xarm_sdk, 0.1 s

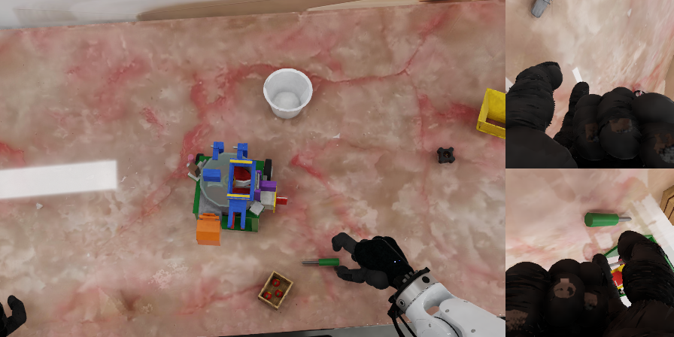R 310 -204 49, 7 86 -50, -100 8 0, 26, tips 12 -126 198, 8 -166 197, 8 -122 129, 21 -120 123, 32 -118 111. L 273 419 80, 29 0 -96, 38 -92 11, 26, tips -7 123 188, -9 165 191, -1 122 126, 9 123 120, 18 125 100. Camera 79 -20 1214, 34 -3 -94, -9 -100 0
right.set_servo_cartesian([309.5, -204.2, 49.0, 179.9, 60.0, -94.7])
right.set_gripper_position(234)
right.move_thumb(11.6, -126.1, 198.2)
right.move_index(8.1, -166.4, 197.3)
right.move_middle(8.2, -121.7, 129.4)
right.move_ring(21.2, -120.3, 123.2)
right.move_little(31.6, -117.9, 111.2)
left.set_servo_cartesian([273.1, 418.7, 79.7, 173.4, -15.4, 24.4])
left.set_gripper_position(232)
left.move_thumb(-7.0, 123.2, 188.2)
left.move_index(-8.5, 165.1, 190.8)
left.move_middle(-0.8, 121.8, 125.6)
left.move_ring(8.8, 122.8, 119.8)
left.move_little(17.8, 124.6, 100.4)

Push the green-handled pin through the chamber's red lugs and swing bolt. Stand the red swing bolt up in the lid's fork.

right.set_servo_cartesian([309.4, -204.1, 48.8, 179.9, 60.0, -94.7])
right.set_gripper_position(260)
right.move_thumb(12.2, -126.7, 197.8)
right.move_index(8.4, -165.7, 197.0)
left.set_servo_cartesian([279.9, 448.2, 58.9, 173.5, -15.2, 25.1])
left.set_gripper_position(226)
left.move_middle(-0.8, 121.8, 125.5)
left.move_ring(8.8, 122.9, 119.7)
